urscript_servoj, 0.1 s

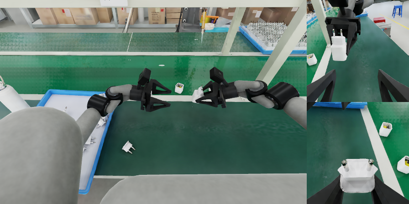R joints 1 60 -5 -126 24 14 -56, 490 -120 119, 23 83 -51, 97 -20 12, 35. L joints -1 36 -13 -114 23 0 -77, 456 8 150, -12 -99 -12, -98 13 -12, 58. Torso joints 570. Base. Camera 64 59 539, 69 0 -72, -1 -100 -1
servoj([0.0107, 1.0542, -0.0802, -2.2078, 0.4211, 0.2442, -0.9834]) # right
rq_move(156) # right
servoj([-0.0206, 0.6253, -0.2209, -1.9961, 0.4061, -0.0039, -1.3396]) # left
rq_move(89) # left
set_torso([0.570])
set_base([0.000, 0.000, 0.0000])

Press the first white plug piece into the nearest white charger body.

servoj([0.0998, 1.1668, 0.0647, -2.2078, 0.5290, 0.2776, -0.9121]) # right
rq_move(255) # right
servoj([-0.0942, 0.6899, -0.2249, -2.0268, 0.3611, 0.0531, -1.3858]) # left
set_base([0.000, 0.000, -0.0007])
